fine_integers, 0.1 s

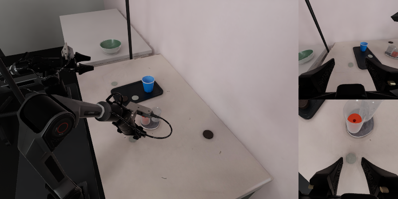R 270 -124 42, 26 24 -94, 66 -75 0, 53. L 184 294 165, 97 0 -26, 0 -100 -1, 94. Camera 142 -600 702, 29 67 -69, 92 -39 0
27033,-12359,4164,-27759,-10493,-5050,5256,18422,29444,16525,-24885,102,-19148,9374

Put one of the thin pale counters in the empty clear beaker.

27349,-11801,2509,-27752,-10644,-4997,5268,18428,29435,16522,-24897,91,-19152,9380
